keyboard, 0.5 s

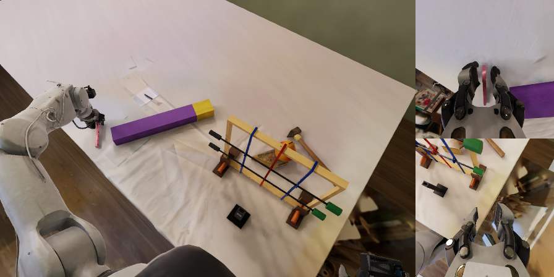R 359 656 -3, 14 70 70, 98 0 -20, 38. L -499 852 581, -6 97 25, 99 2 15, 25. Camera 868, 0 86 50, 100 0 0

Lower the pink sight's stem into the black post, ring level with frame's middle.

L> i1 x25
